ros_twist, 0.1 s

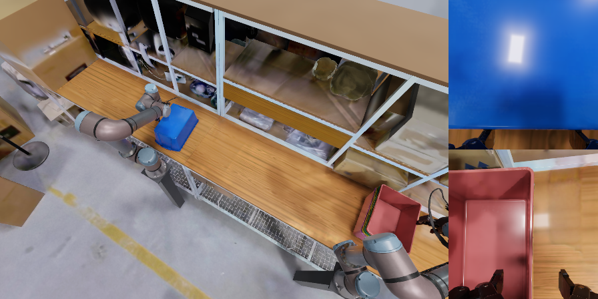R 409 -873 266, 5 8 -100, -7 -99 -8, 68. L 343 878 121, 0 0 -100, -99 -12 0, 88. Camera -303 -58 1479, 41 25 -88, 51 -86 0

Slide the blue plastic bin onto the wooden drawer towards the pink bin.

right_twist: {linear: {x: 0.000, y: 0.000, z: 0.000}, angular: {x: 0.00, y: 0.00, z: 0.00}}
right_gripper: {position: 0.069}
left_twist: {linear: {x: 0.008, y: -0.058, z: -0.004}, angular: {x: 0.00, y: 0.00, z: -0.04}}
left_gripper: {position: 0.088}
